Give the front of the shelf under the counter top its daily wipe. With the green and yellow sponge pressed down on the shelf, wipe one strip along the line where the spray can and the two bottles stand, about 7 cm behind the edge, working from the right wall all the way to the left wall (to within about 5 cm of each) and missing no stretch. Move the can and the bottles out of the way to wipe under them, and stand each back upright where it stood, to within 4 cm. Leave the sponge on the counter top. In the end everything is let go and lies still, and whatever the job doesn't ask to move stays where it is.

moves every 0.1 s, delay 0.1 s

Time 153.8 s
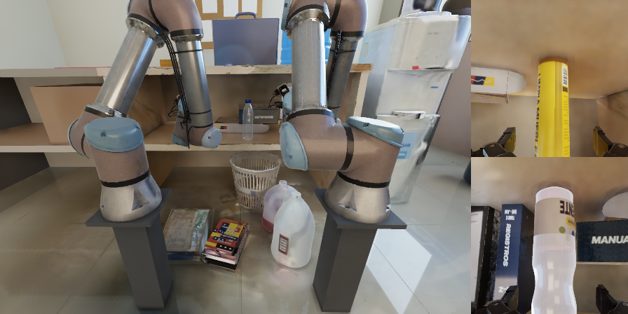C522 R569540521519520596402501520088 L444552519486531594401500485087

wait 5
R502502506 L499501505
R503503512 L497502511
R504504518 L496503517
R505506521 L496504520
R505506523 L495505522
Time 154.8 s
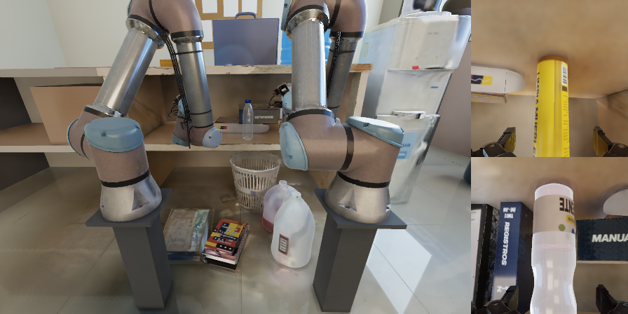C522 R569539523519519596402500520088 L443552521486530594401500485087

R505506524 L495505523
R506506524 L495505524
R505506521 L495505521
R505505521 L496504522
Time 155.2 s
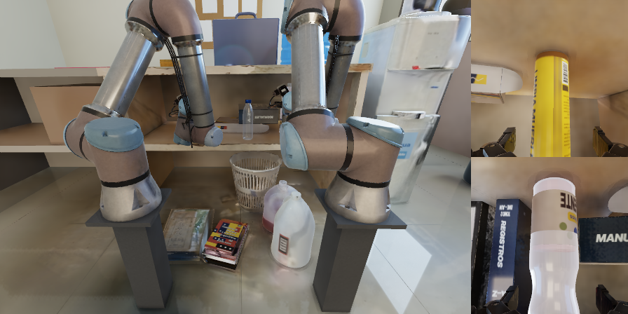C522 R570540529519519596402500520088 L442553527486530594401500485087

R505505522 L496503522
R505504522 L497503522
R505504522 L497503522
R505504521 L497503521
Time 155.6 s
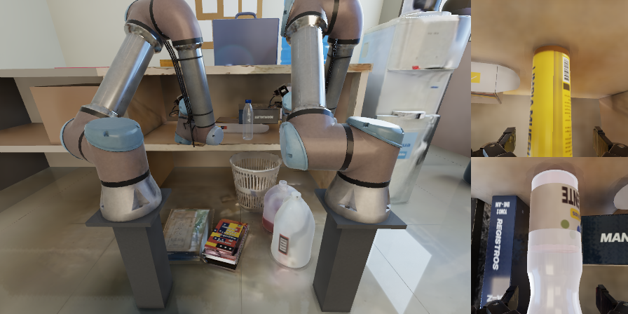C522 R571541534519519596402500520088 L441554532486530594401500485087

R505504520 L497502520
R505504518 L498502518
R504504517 L498502516
R504503515 L498502515
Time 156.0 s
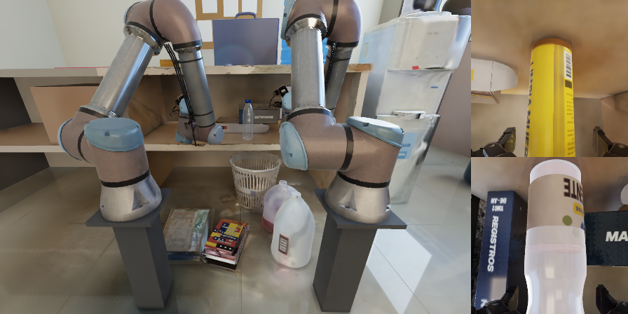C522 R572541539519519596402500520088 L440554537486530594401500485087

R504503514 L498502513
R503503512 L499501512
R503503510 L499501510
R503503509 L499501509
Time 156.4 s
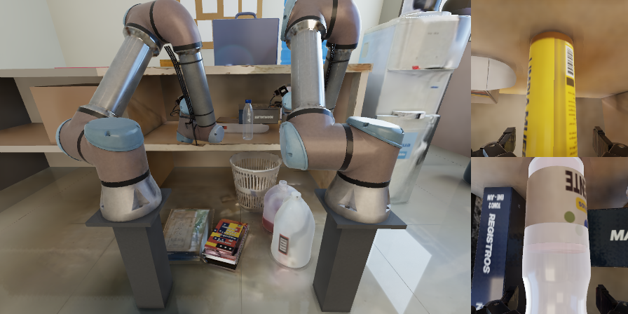C522 R573542542519519596402500520088 L439555540486530594401500485087

R502502508 L499501509
R502502508 L499501508
R502502506 L500501507
R502502504500500500460 L500501505499500500460
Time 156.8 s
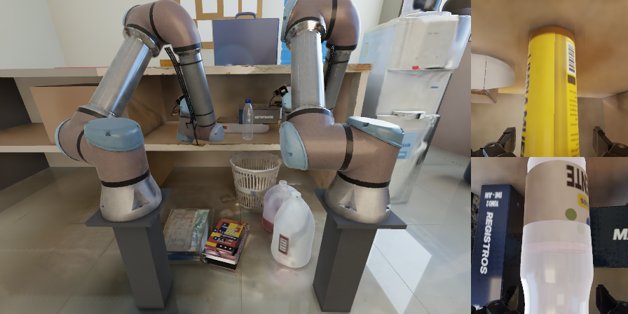C522 R573542544519519596402500520088 L439555542486530594401500485087

R501502503500500500460 L500500503499500500460
R501502502500500500460 L500500501499500500460
R501502501
R501502501500500500460 L501499500500500500460
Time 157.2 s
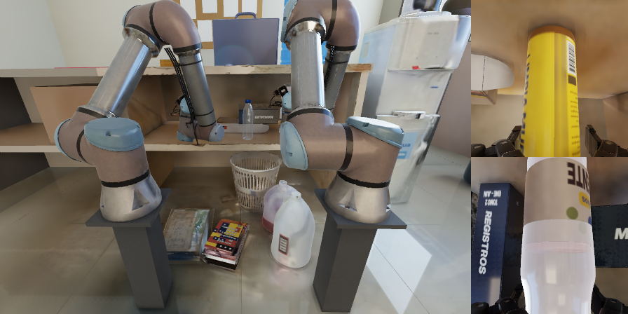C522 R574542545519519596402500520071 L439555543485531594401500485066

R501503500500500500460 L501499500500500500460
R501503500500500500460 L501499500500500500460
R501502500499500500460 L500499500500500500460
R501502500
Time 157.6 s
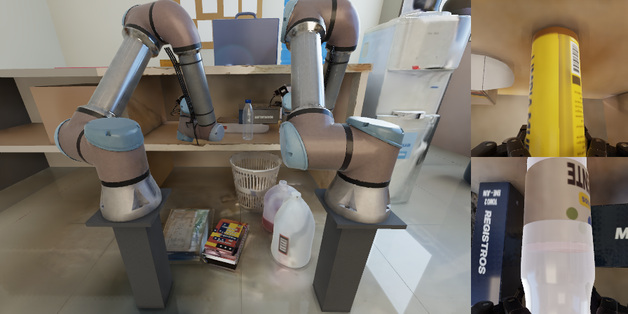C522 R574542545519518596402500519068 L439555543485531594401500485058

R500502500
R500502500
R500502499
R500496499 L500494500
R500490499 L500488500
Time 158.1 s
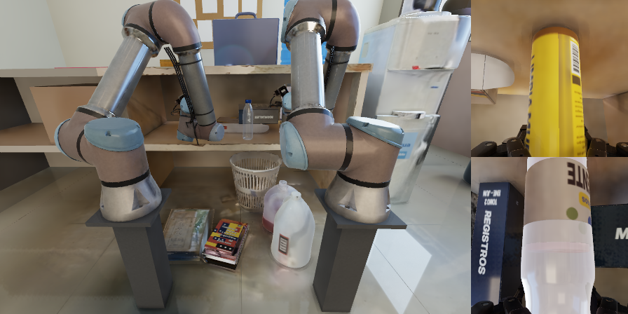C522 R574542545519519596402500519068 L439555543485531594401500485058

R500488499 L500487500
R500489499 L500489500
R500489499 L500493500
R500492499 L500497500
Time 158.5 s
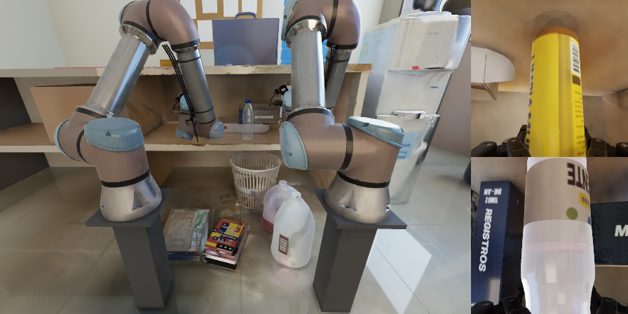C522 R574541545519520596402500519068 L439552543485531594401500485058

R500495499
R500496499
R500496499
R500497500
R500497500
